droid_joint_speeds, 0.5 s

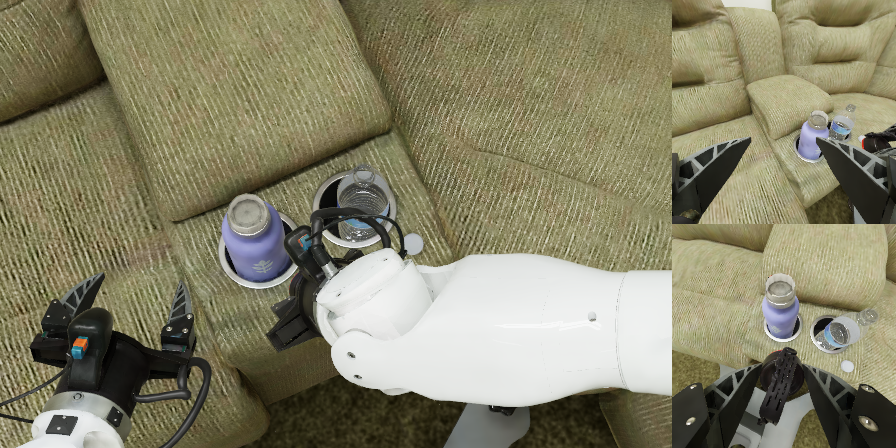R joints -28 -59 -17 -86 103 19 -37, 436 -56 144, 40 18 -90, 40 -92 -1, 49. L joints 82 -48 -41 -96 -47 6 20, 465 119 201, 81 -31 -50, -35 -94 3, 80. Camera 203 -24 1039, 32 -8 -94, -23 -97 0

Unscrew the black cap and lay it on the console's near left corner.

[-0.24, -0.44, 0.05, 0.64, -0.12, -0.05, 0.16, 0.93, 0.00, 0.00, 0.00, 0.00, 0.00, 0.00, 0.00, 0.00]
